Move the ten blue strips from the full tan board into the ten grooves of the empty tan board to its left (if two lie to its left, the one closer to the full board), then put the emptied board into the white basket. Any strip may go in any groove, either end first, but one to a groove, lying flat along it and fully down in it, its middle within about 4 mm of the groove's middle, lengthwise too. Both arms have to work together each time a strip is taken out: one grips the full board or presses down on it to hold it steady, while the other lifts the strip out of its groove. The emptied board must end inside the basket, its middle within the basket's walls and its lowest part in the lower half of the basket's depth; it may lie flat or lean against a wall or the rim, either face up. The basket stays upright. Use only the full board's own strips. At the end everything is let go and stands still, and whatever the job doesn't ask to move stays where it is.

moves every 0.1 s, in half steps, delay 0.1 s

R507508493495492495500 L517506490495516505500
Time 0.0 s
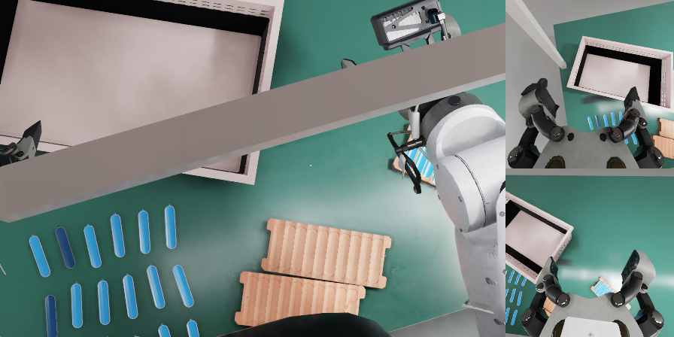C581 R541738328469557576593500537121e581735211 L424733301494557582600500507121e439731178

R516518486491484491500 L534510481489530508500
R530524482490484489500 L544514472489532510500
R535528477490486489500 L554514468491532509500
R526524482493490493500 L543514474493522507500
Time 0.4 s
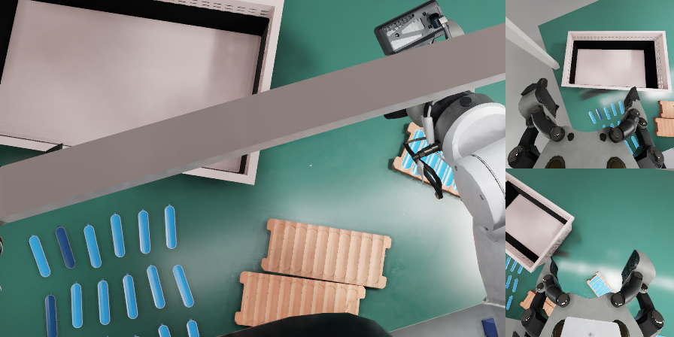C581 R545743324464564568587497548121e585734211 L433736296509563577599506484121e436730176

R526524482493490493480 L543512474493520507486
R529530476491488491480 L556516468491526507486
R528526482493490491487e542486494 L547514473493522505491
R527526480493490491477e546482496 L545514474493522507484e468490490
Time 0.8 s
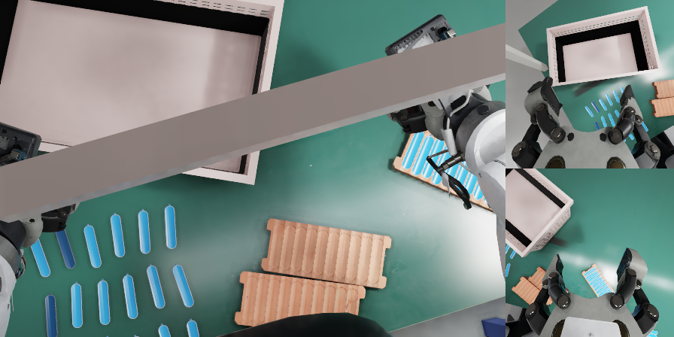C581 R549747320462568563584496555103e591732210 L442738291517567573595508470108e433729173

R531530475492486489479 L556516468491528507485e460486491
R527526480493488491488 L546514471493524507491
R527526480491490493500 L545514474493522507484
R531530475491488491500 L556516466489528508485
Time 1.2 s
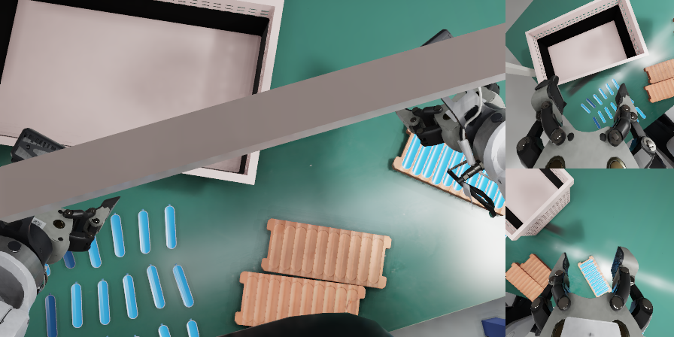C581 R553752316461573556578494562082e598729209 L451741285525572565588511454090e427727172

R528526482493490491500e544476496 L547510473493522505491e465488507
R527526480493490491500e548474497 L545510476495522507484e457486510
R531532475490486489500 L554516468491530509485
R526528480493488493500 L547512475493524507491
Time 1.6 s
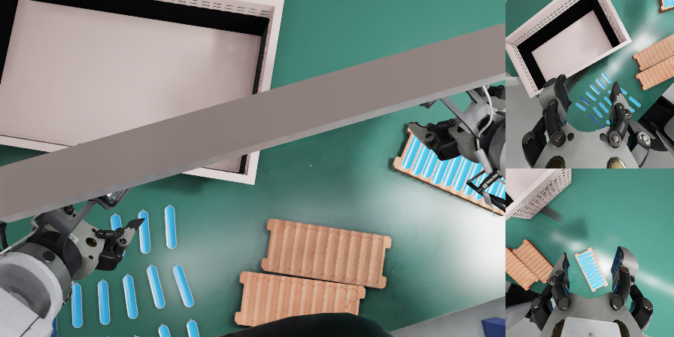C581 R558757311461578548572494569081e605725208 L462745279532577555578511438069e421725173

R526528482493490493500 L545514477495522507500
R527532476491486491500 L554522468491528507500e461486528
R526528480493490493500e537474503 L543518474493522505500e454480531
R526528482493490493500e537472505 L539520476493522509500
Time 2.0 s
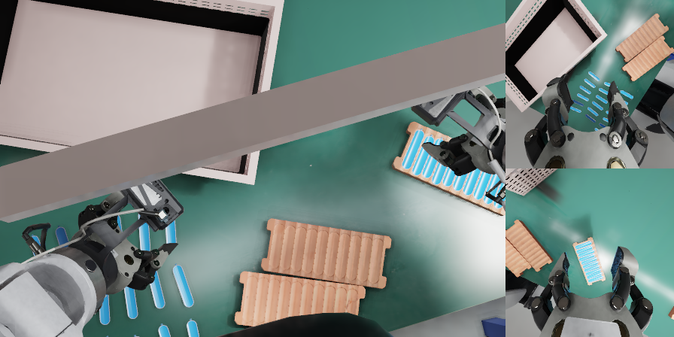C581 R563762307461583540565494576081e610722208 L472748273538581544565511425064e417724178

R527538476490486489500 L550528471491528509500
R522530483491490491500 L545520477493524505500e477490538
R520532483491488493500 L541526478493522505500e471484540
R522536483493484491500 L543536474491528509500
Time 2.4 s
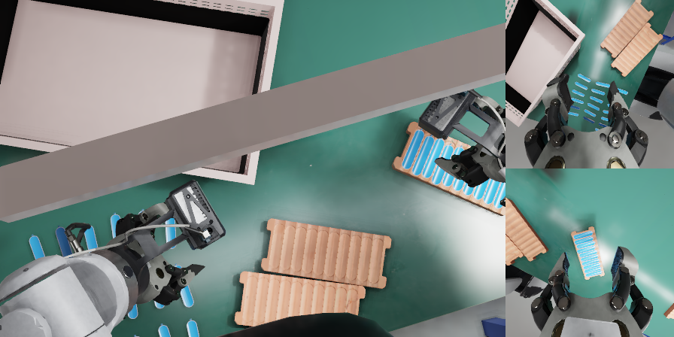C581 R567769303462587532558495581081e615718208 L481753267540585533551509415064e414722184

R518530485493490493500 L537532477493524507500
R516534486493490493500e522480515 L536534481493522505500e491492540
R516542486491486491500e525476521 L539544476491526507500e489488550
R518536485493488491500 L530538482493522507500
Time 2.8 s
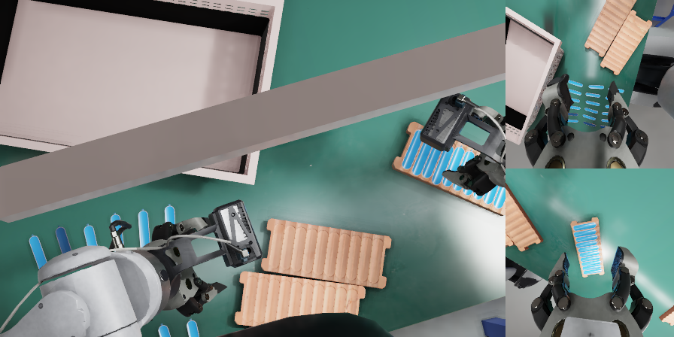C581 R571777299465591522549497587081e618715211 L490762261540590519532505405064e412721192

R511530494495490493500 L524536486495520505500
R507530495493490493500 L523538489495520505500e497492539
R506528497493492495500e512486525 L519536489495518505500e494486541
R506522499495492497500e515482522 L511528492495514507500
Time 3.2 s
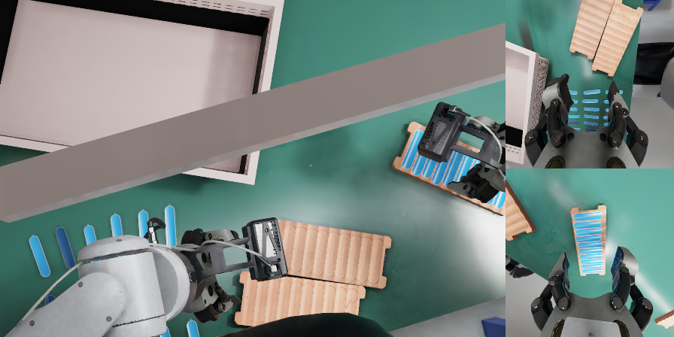C581 R572782298467593517543499590081e620714214 L495769259540591510520502402064e413720198

R508514499497494496500 L507518495497508505500
R504512499 L508514497498506500500
R500512500 L506516497498506500500e489486522
R500512500e509488509 L506516497e486482526
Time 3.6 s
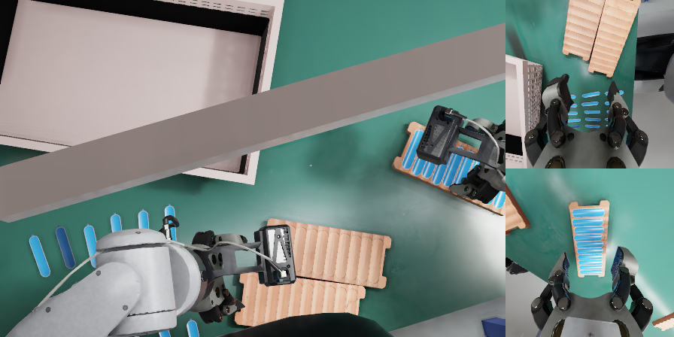C581 R574786298469594514541500591081e622712217 L497773257539592505513500401064e413719203

R498510500e512484512 L500514500501504504500
R504508501 L500514498498504502500
R502508502 L504512497498504502500
R502508502 L506510497500504500500
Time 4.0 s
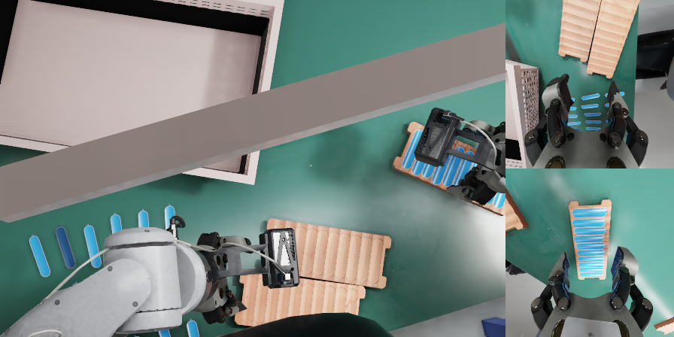C581 R573788298468594514540500591081e623710218 L497776257537593503511499401064e411717206

R500506500 L504506499e494490513
Re505492505 Le492490513
Re505492507 L494502503
hold
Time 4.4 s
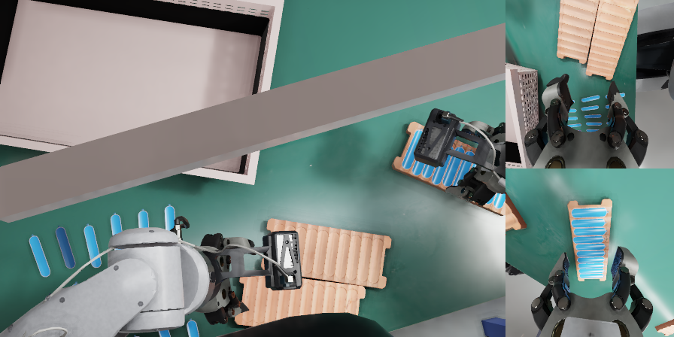C581 R573788298468594514540500592081e623710218 L498777257538593503509500400064e411717207

hold
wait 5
R504518497
R505534495
R503536494
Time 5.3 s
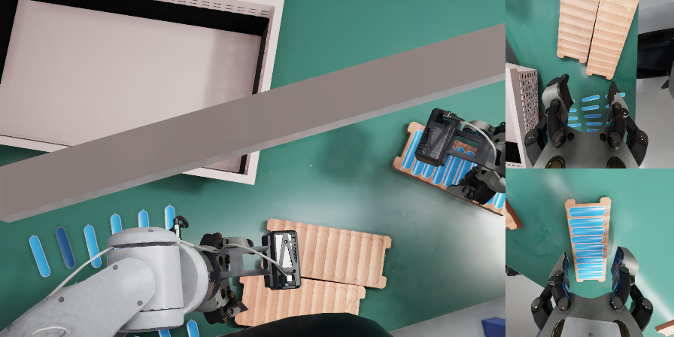C581 R574792298469594515541499591081e623710219 L498777257538593503509500400064e411716207

R499528496
R500518498e503496508
R500512498e505492509
R502506500500500498477
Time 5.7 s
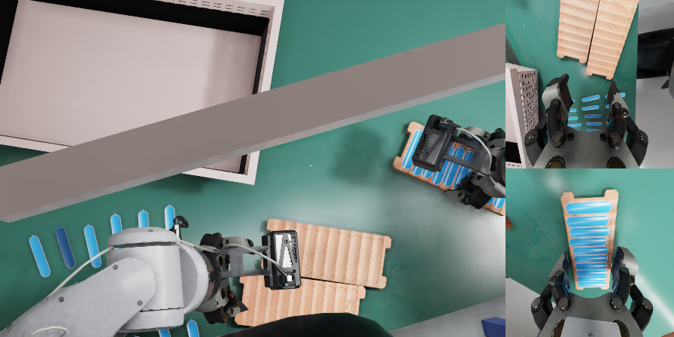C581 R574796297468594514541500591081e622711219 L498777257538593503509500400064e411716207

R502502500500500498477
R500502498500500498481
R500502498500500500482
R500502498500500500482
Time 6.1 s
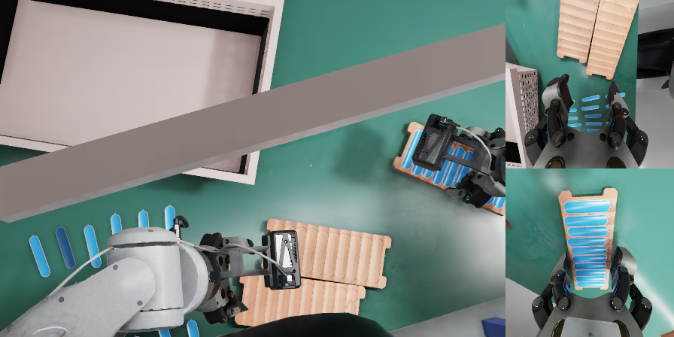C581 R574796298469594515541499591078e622711219 L498777257538593503509500400064e411716207

R500492498
R500482498
R485470496500494500490
R471462498500488500490
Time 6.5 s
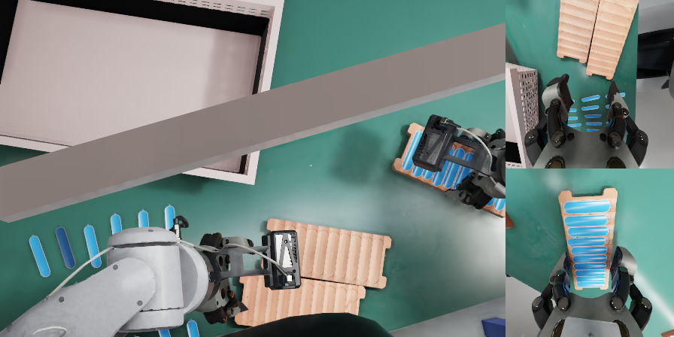C581 R573793297469594514540500592078e623710220 L498777257538593503509500400064e411716207

R449474493500486500490e501496518
R432488493502486500490e489508520
R447496493502490502490
R445494496502490502490
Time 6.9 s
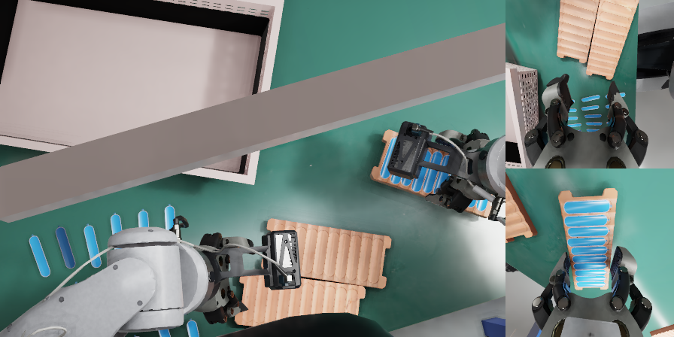C581 R563790295468594511532500595078e622711222 L498777257538593503509500400064e411716207

R436496491500488500490
R443494494500490502490
R443494496502492502490
R434496493502490502490
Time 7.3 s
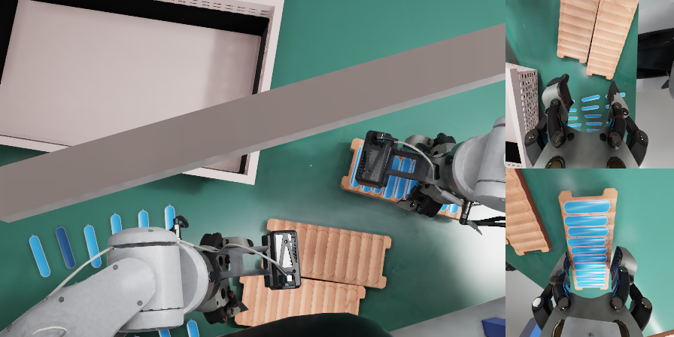C581 R554791293468594509526500596078e618714224 L498777257538593503509500400064e411716207

R442496492501490504490
R447494493500490502490
R445496494502490500490
R442496492502492502490
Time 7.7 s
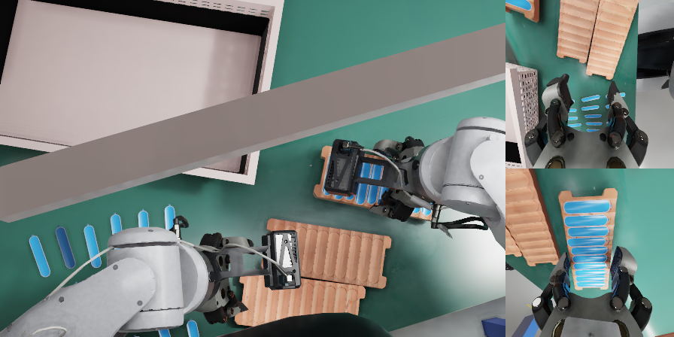C581 R543791291467594507520500598078e613719226 L498777257538593503509500400064e411716207

R453496495500494502490
R461496497500494502490
R467498499500494502490e490504516
R475500497e494500515
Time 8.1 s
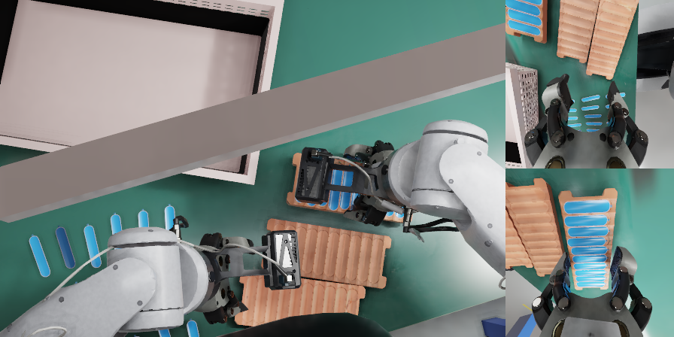C581 R534791289466594505515500599078e608722229 L498777257538593503509500400064e411716207

R482498501502496500490
R488498502
R488500500
R488502500
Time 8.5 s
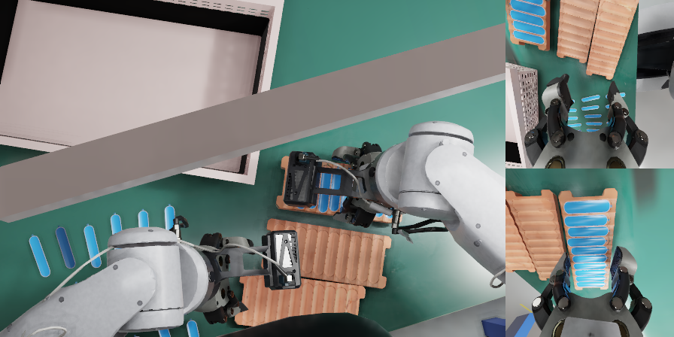C581 R531791289466594505513500599078e607722230 L498777257538593503509500400064e411716207

R486502500
R486502500
R490500499
R494498501
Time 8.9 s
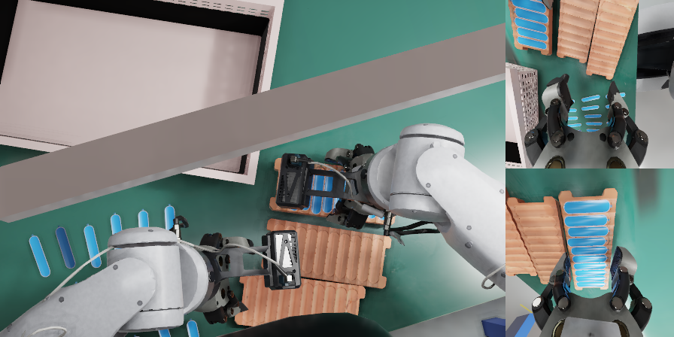C581 R529792288466594505513500599078e605723230 L498777257538593503509500400064e411716207

R498498502
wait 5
R497506506
R493512509
R495516505
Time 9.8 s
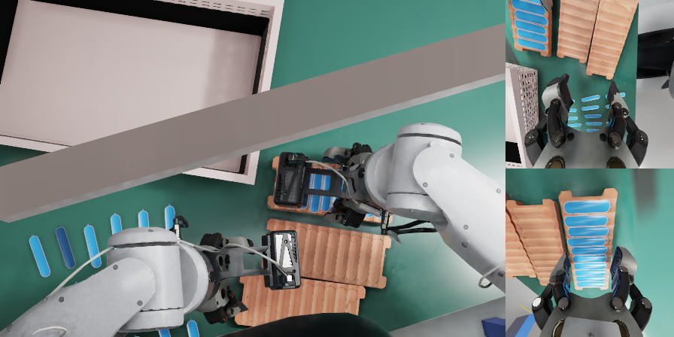C581 R528792289466594505513499599078e605723231 L498777257538593503509500400064e411716207

R498514498
R500512498 Le494490515
R500510498 Le492488517
R499506496498500500514
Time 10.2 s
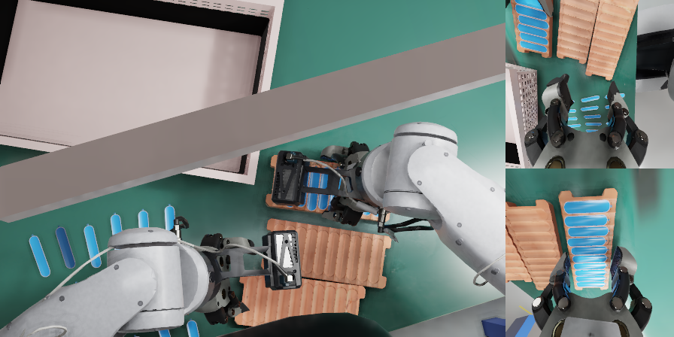C581 R528795290466594505513499599078e604724231 L498777257538593503510500400064e410716208

R500502498498500500505
hold
hold
R502502498
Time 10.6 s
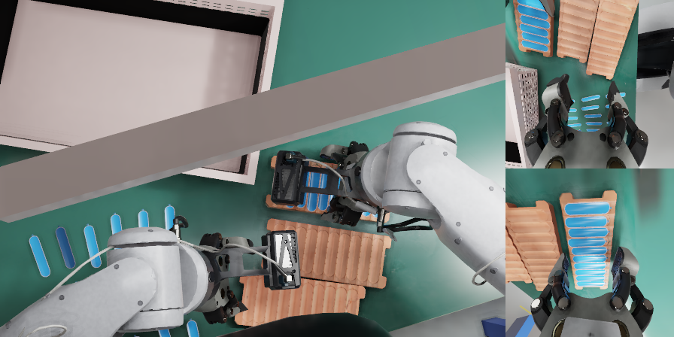C581 R528795290466594505514500599083e603724231 L498777257538593503509500400064e410715209

hold
hold
R502488498
R500474498
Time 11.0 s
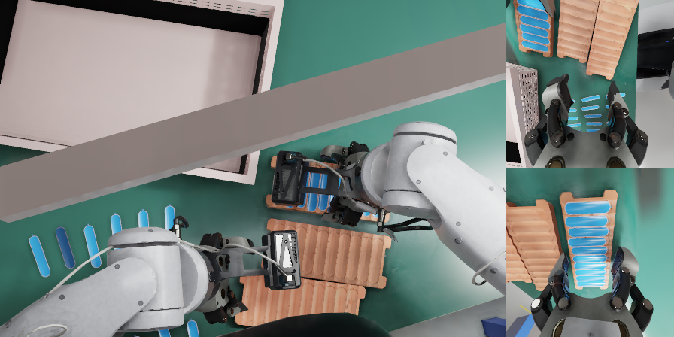C581 R528795290466594504513500599083e604724231 L498777257538593503509500400064e410715209

R502470502511486505500
R506474501519474507500
R516480496521470507500
R516478496519470509500e555456502 Le496490513
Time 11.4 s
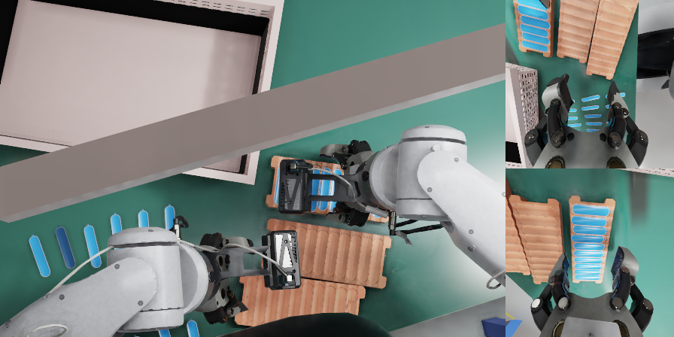C581 R528789290460591509498489599083e610720231 L498777257538593503509500400064e409715209

R519480493519470507500e558450508 Le494488515
R523480495521470505500
R523482491521470507493
R525486488519470507493
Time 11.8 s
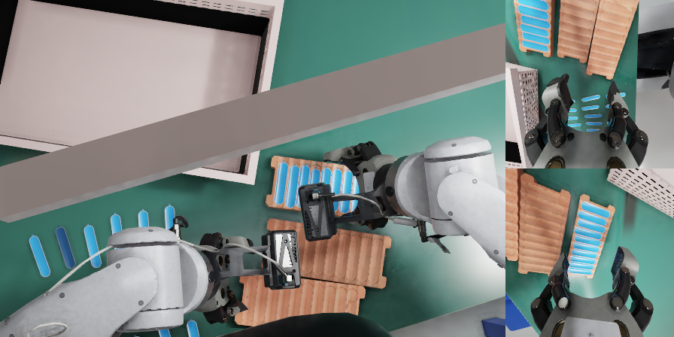C581 R530784289452587513481475595081e618712231 L498777257538593503509500400064e409714211

R527488488519470507479e546438510 L509500507499504508500
R527490488519470507482e542436512 L518500514500506514500
R533492489521470505474 L532498526502508514500
R531492490521470505482 L534502530500508514500e544486569
